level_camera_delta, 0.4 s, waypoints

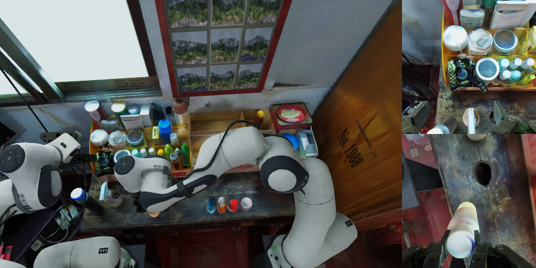R -246 989 296, 1 100 -2, 16 2 99, 35. L -477 792 406, -2 89 45, 100 -1 7, 88. Camera 1179, -1 83 55, 100 2 0

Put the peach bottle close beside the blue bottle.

R583494504502490500465
